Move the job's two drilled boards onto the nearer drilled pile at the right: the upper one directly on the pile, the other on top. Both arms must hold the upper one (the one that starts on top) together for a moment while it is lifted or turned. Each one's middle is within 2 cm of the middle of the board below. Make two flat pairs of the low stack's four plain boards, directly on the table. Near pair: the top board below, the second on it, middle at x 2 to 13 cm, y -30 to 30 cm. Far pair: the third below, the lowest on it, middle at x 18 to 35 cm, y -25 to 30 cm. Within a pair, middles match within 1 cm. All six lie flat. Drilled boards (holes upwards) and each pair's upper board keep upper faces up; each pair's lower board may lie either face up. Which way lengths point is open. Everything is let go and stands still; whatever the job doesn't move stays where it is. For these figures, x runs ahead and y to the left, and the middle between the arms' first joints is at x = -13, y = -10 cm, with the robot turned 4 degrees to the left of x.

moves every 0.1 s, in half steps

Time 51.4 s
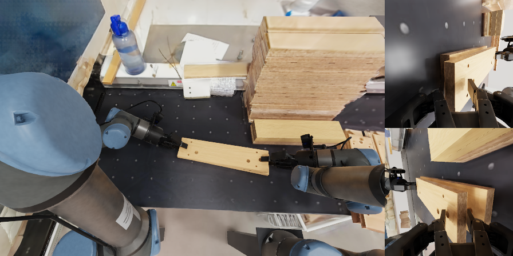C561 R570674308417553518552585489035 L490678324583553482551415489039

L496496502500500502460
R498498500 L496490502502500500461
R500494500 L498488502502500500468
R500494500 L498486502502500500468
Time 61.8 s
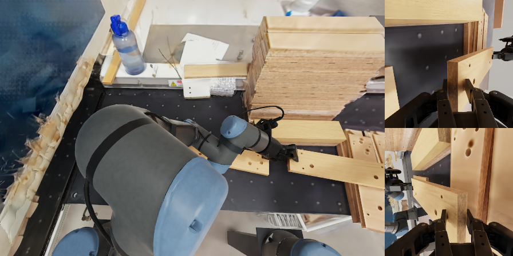C561 R676662288417553518552585489033 L596663305583554483553416489031

R528504492 L533502490
R528504494 L533502490
R530502492 L535500490
R530504492 L535500490
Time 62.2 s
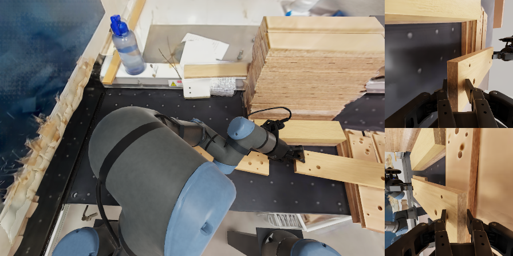C561 R682662287417553518552585489033 L602663304583554483553416489031

R530504492 L535500490
R528504494 L533502490
R530502494 L535500490
R530504492 L535502490
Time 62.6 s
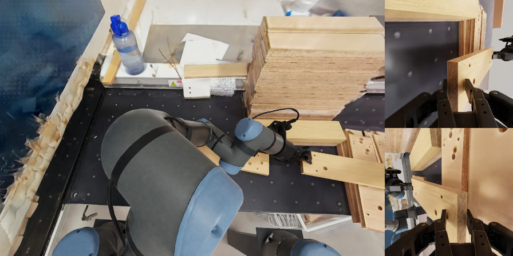C561 R688662286417553518552585489033 L608662303583554483553416489031

R530504492500500504490 L533502490
R528504492 L533502490
R528502494 L533500490
R530504492 L535502490
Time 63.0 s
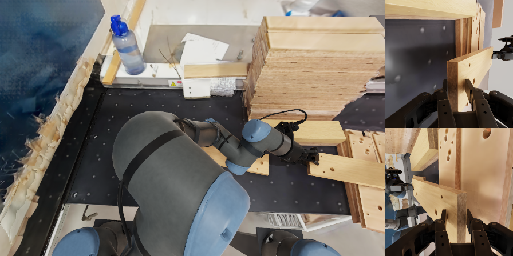C561 R694662285417552518551585489033 L613662301583554483553416489031

R528504492 L533502490
R528504492 L533504490
R528504494 L533502490
R530504494 L535502490
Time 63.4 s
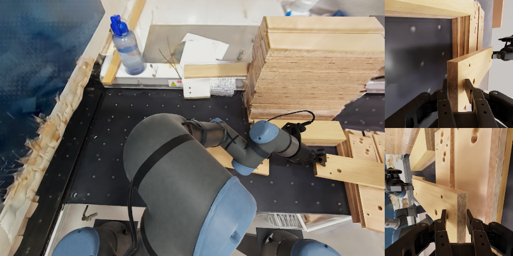C561 R699662284417552518551585489033 L619662300583554483553416489031

R528504494 L533502490
R518504493 L522502493
R514506495 L518504493
R514506495 L518506493
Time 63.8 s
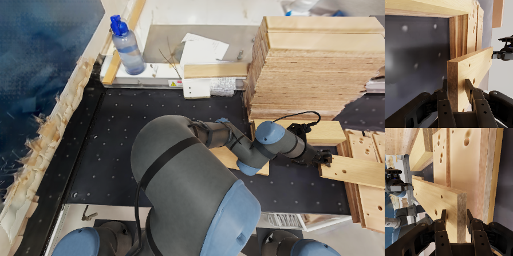C561 R703662283417552518551585489033 L623662300583554483553416489031

R518508493 L523506491
R516506493 L521506491
R516506495 L519506491
R514506497 L518506493
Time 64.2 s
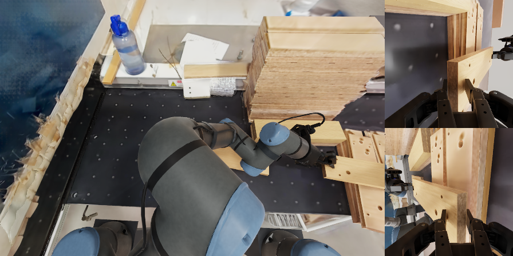C561 R707663282417552518551585489033 L627663299583554483552416489031

R510506497 L514506495
R504510496 L508508494
R500512496 L504512494
R498516498 L502514496
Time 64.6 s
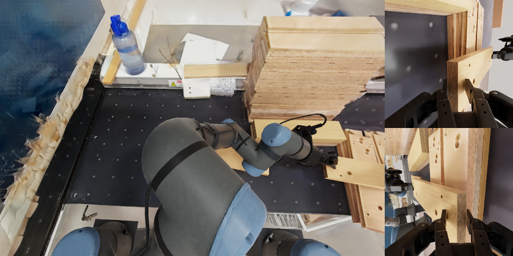C561 R708664282417552518551585489033 L628664299583554483553416489031

R498516498 L502514496
R498514498 L502512496
R498512498 L502510496
R498512498 L502510496
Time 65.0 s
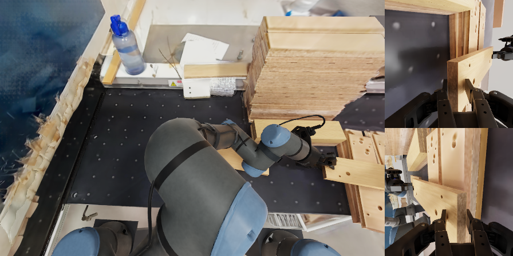C561 R708666282417552518551585489033 L628666298583554483553416489031

R498512498 L502510496
R498512498 L502510496
R498510498 L502508496
R498510498 L502508496
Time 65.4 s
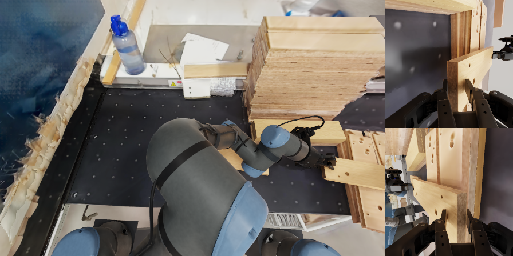C561 R708667282417552518551585489033 L628667299583554483553416489031

R498510498 L502508496
R498510498 L502508496
R498510498 L502508496
R498510498 L502508496
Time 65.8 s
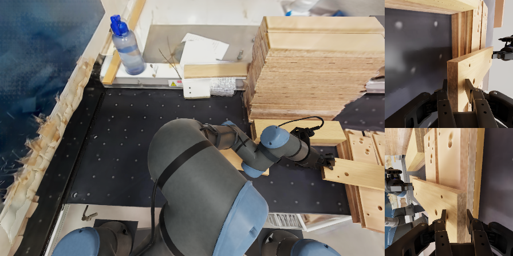C561 R708668282417552518551585489033 L628668299583554483553416489031

R498510498 L502508496
R498510498 L502508496
R498510498 L502508496
R498508498 L502506496
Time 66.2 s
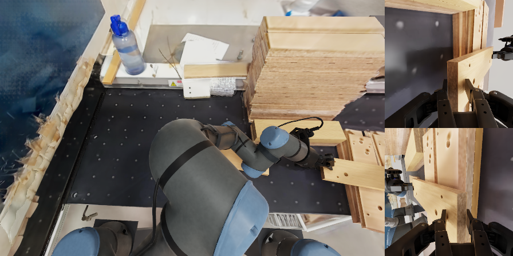C561 R709669282417552518551585489033 L629669299583554483553416489031

R498506498 L502504496
R498506498 L500504496
R496506498 L500504496
R496504498 L500502496
R498504498 L500502496
L502502496
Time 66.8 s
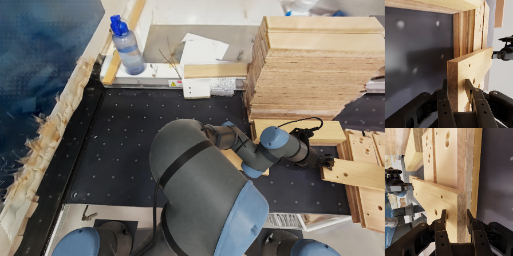C561 R709669282417552518551585489033 L629669298583554483553416489031

L502502496
R498504498 L502502496
R498504498 L500502496
R498504498 L500502496
R498504498 L500502496
R498504498 L500502496
R498504498500498500514 L500502496500500502515
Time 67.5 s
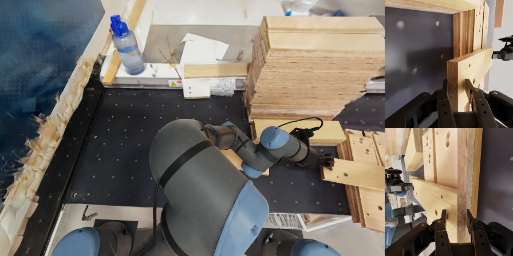C561 R709669282417552518551585489033 L629669299583554483553416489031

R498504498500498500514 L500502496500500502515
R498504498500500500514 L500502496500500500515
R498502500500500502508 L500500498500500500509
hold
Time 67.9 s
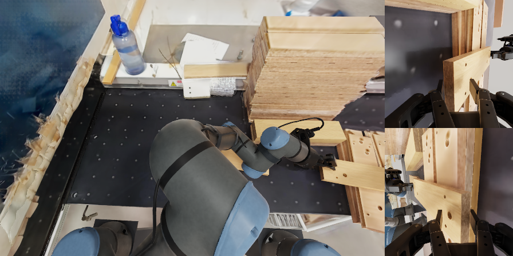C561 R708669282416552517551586490047 L629669298583554483553416489045

L500506500
hold
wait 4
R510500497 L490500501
R518500495 L480502503
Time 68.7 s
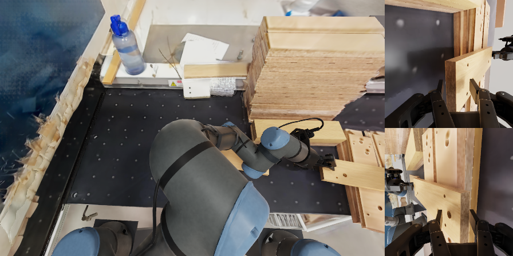C561 R709669282416552517551586490047 L628670298582554483553416489045

R526500495 L472500504
R526500495 L472496506
R518488497 L482484505
R508476498 L492474504
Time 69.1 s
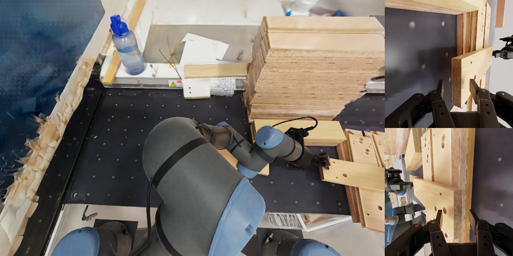C561 R713669281416551517550586490047 L624669299582554483553416489045

R500466500 L500466500
R502462500 L500466500
R498462502 L496464502
R496464502502500496500 L492466502502502500500
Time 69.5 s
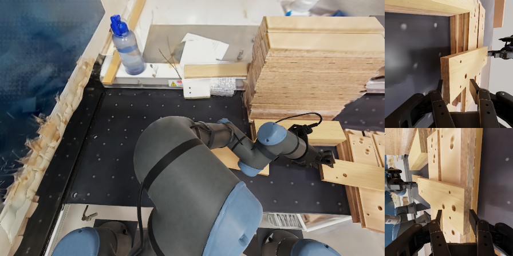C561 R713664281416551517550586490047 L624663299582554483553416489045

R492462504 L490466501
R494468504502498496500 L490470501
R496478504 L494482502
R498490502 L496492502
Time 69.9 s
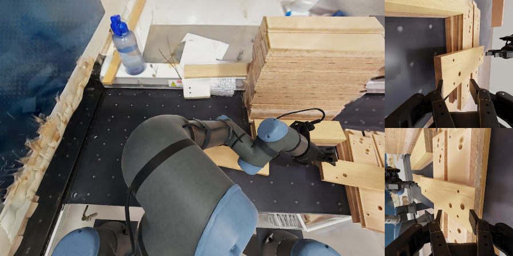C561 R712659281417552517552585491047 L622658299582555483553416488045

R500494502
R500494502
R500494502
R500496502
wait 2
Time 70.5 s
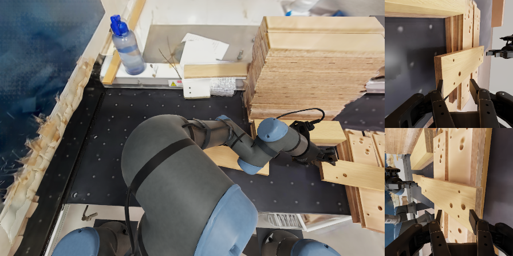C561 R712658281417553517552585491047 L622658299582555483553416488045

hold
R488498501502498496460 L488500501504504502460
R478498505506496494460 L478498505508506504460
R470498506508494492460 L468498506512506505460
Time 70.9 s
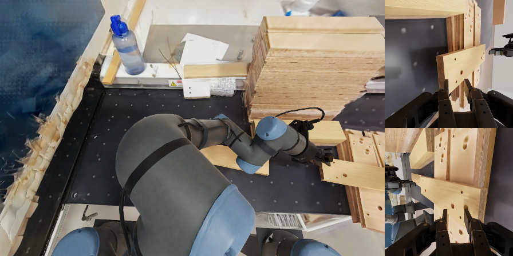C561 R709658281418554517554584494022 L620658300581556482554417484019

R472498506508494492471 L470498506510504505472
R470500506506494492486 L468500506510506505489
R470500506506494492495 L470500508510506505495
R470502506506494492500 L468502508510506505500
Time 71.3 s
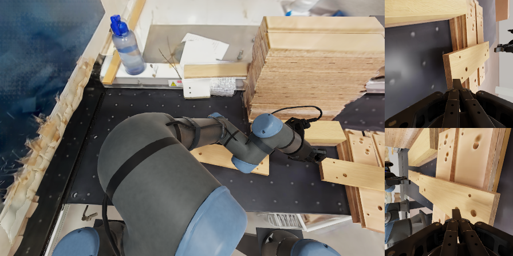C561 R704658283420557516558582499000 L615658301579559483556420478000

R472500506506494492500 L470502506510506505500
R470500506506494492500 L468500506510506505500
R470500506506494492500 L468500506510506505500
R470502504506494492500 L468500508510506505500
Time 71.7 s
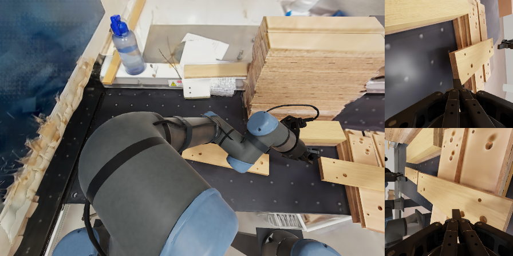C561 R698658284422561516562578505000 L608658302576563484557423470000

R472502506506494492500 L470502508510506505500
R470500506506494492500 L470502508510506505500
R470500506507494490500 L468502506508506504500
R470500506506494492500 L468500506508508504500
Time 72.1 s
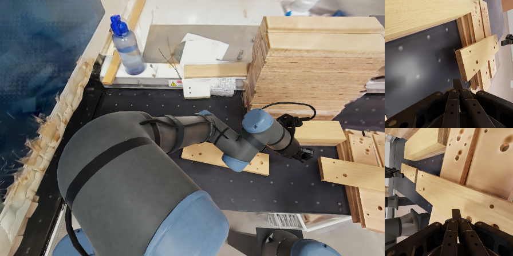C561 R693658285425564515566574511000 L602658303574566484558427464000

R472502506506494492500 L468500506508508504500
R470502506506494492500 L468500508510508505500
R470502506506494492500 L468502508510506505500
R470500506506492492500 L468502508510506505500
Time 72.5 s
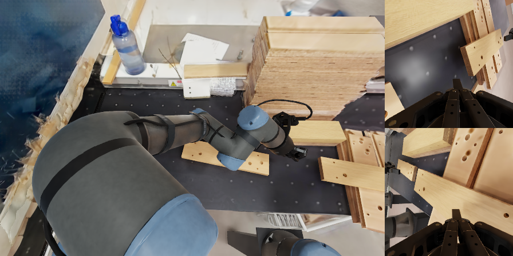C561 R687659286427567515569571516000 L596658305571569485558431457000

R472500506506492492500 L470502506508506504500
R470500504506492492500 L468502506508508504500
R470502504506494492500 L468502506508508504500
R470502506506492492500 L468502508510508505500
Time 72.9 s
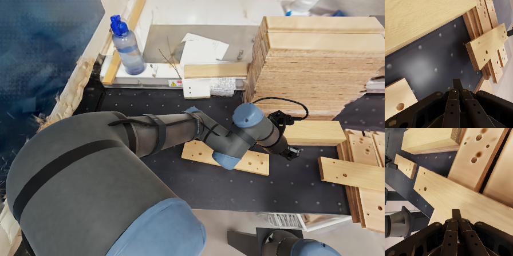C561 R682659287430570514571566523000 L591659306568571485557435450000

R470502506506492492500 L470500508510506505500
R470500506506492492500 L468500508510508505500
R470502504504494492500 L468500506508508504500
R470502506504494492500 L468502506508508506500
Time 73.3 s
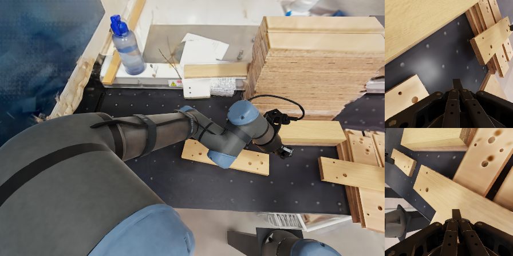C561 R676659288433573514573562528000 L585659307566574486556439444000

R472502506504492492500 L468502506508506506500
R470500506506492492500 L468502506508508504500
R470500506506492492500 L468502508508508504500
R470502504504492492500 L468502508508508504500
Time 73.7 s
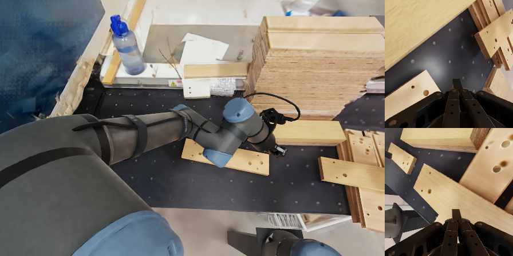C561 R671659289436576513575557534000 L579659308562577486555444439000

R472502506504492492500 L468500508508508504500
R472502504504492492500 L468500506508508504500
R470502506506492492500 L470502506508508504500
R470502506504492492500 L468502506508508506500
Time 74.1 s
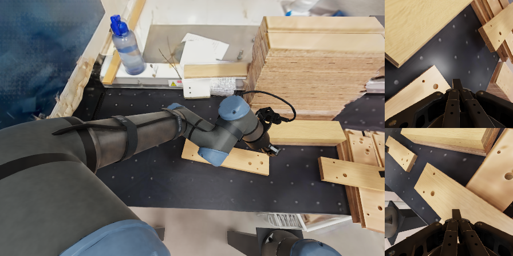C561 R665659290439578513576552540000 L573659309560579487554449433000

R470502506504492492500 L468502506508508506500
R470500506504492492500 L468500506508508506500
R470502504504492492500 L468502508508508504500
R470502504504492492500 L468502508508508504500
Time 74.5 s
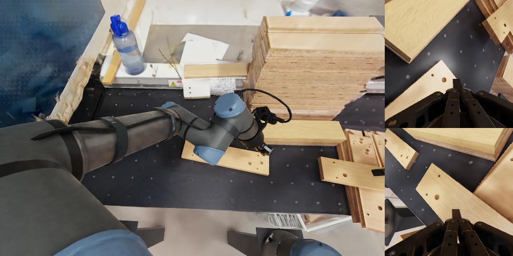C561 R660659291442581512576548545000 L568659310556582488552453429000

R472502504504492492500 L468502508508508504500
R472502506504492492500 L468502506508508504500
R470502506504490492500 L468502506506510504500
R470502506504490494500 L468502506506510506500
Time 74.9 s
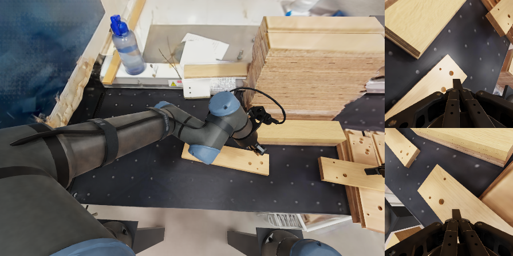C561 R654659293446583511575542551000 L561659312553584488549458423000

R470502506504492494500 L470502506506508506500
R472502506504492494500 L468502508508508504500
R470502506504492492500 L468502508508508504500
R470502504502490492500 L466502508508510504500
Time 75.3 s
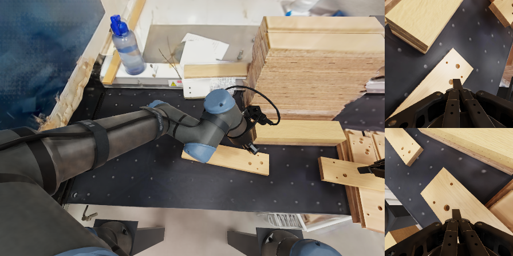C561 R649660294449585511574537556000 L555660313550586489546464419000

R470504504502492492500 L470502506506508506500
R472504504502492492500 L468504506506510506500
R472502506504492492500 L468502506506508506500
R470502506504490492500 L468502508508510504500
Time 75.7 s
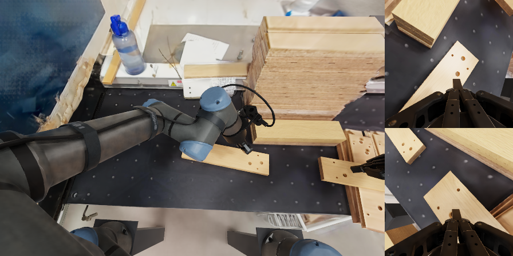C561 R643660295453588510572532561000 L550660314546588490542468415000

R470502506504490494500 L468502506506508504500
R470502504502492494500 L468502506506510504500
R472502506502492492500 L468502506506508506500
R470502506502492492500 L468502508506510506500
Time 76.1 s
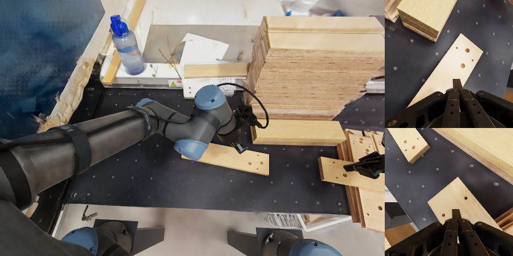C561 R638660296456589509570528566000 L544660315543590491538473412000

R470504506502490492500 L468504508506510506500
R470502504502490494500 L468502508506510504500
R472502504502490492500 L468502506506508504500
R472502506502492492500 L468502506506508506500
